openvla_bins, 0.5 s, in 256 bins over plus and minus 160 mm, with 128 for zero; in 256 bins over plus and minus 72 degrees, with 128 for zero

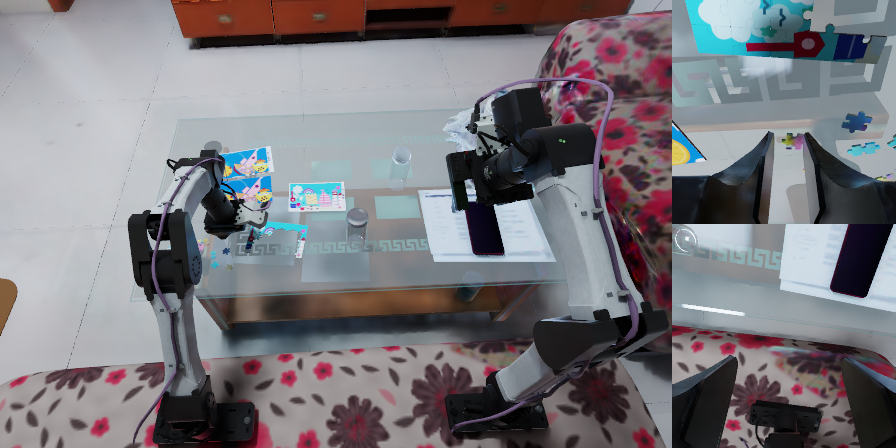R 270 -42 737, -8 9 99, 98 -16 9, 85. L -296 21 1029, 19 54 82, -7 84 -54, 23. Camera 879, -1 -56 -83

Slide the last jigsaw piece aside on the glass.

128 128 128 128 128 128 250 119 116 99 129 105 92 116
